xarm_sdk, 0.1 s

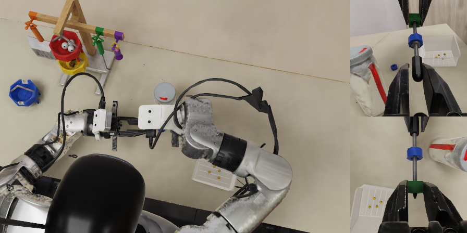R 268 -50 135, 13 22 -97, 96 21 18, 15. L 261 24 92, 20 -98 0, -96 -19 -19, 11. Camera -22 -115 992, 34 8 -94, 24 -97 0
right.set_servo_cartesian([267.9, -49.6, 134.8, 169.3, -10.7, 104.3])
right.set_gripper_position(159)
left.set_servo_cartesian([261.4, 23.9, 91.7, -88.7, -79.1, -169.9])
left.set_gripper_position(112)

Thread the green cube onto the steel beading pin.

right.set_servo_cartesian([266.4, -41.8, 128.3, 169.1, -10.6, 104.2])
right.set_gripper_position(0)
left.set_servo_cartesian([261.2, 23.8, 91.7, -88.7, -79.1, -169.9])
left.set_gripper_position(0)
